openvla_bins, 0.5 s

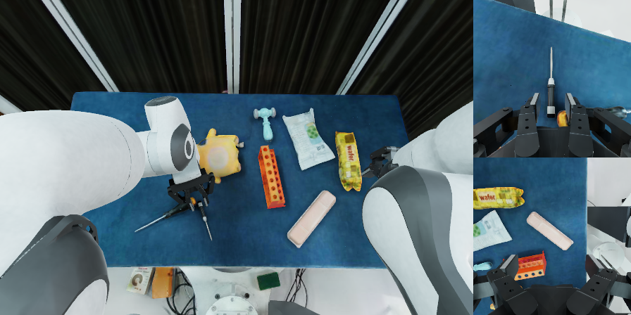R 261 78 532, -2 36 93, -8 93 -36, 85. L -112 131 791, 16 78 61, -94 32 -16, 33. Camera 834, 2 -39 -92

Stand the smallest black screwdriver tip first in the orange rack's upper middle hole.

128 128 128 128 128 128 255 131 136 133 130 129 129 77
